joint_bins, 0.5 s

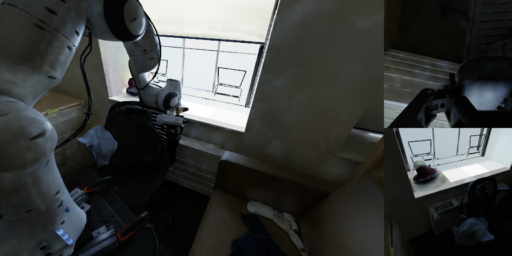R joints 11 38 3 -111 0 151 -17, 599 151 -21, 1 2 -100, -49 87 2, 49. Camera 26 -420 498, 70 52 -48, 63 -78 7

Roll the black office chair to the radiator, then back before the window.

115 123 130 119 127 132 126 28
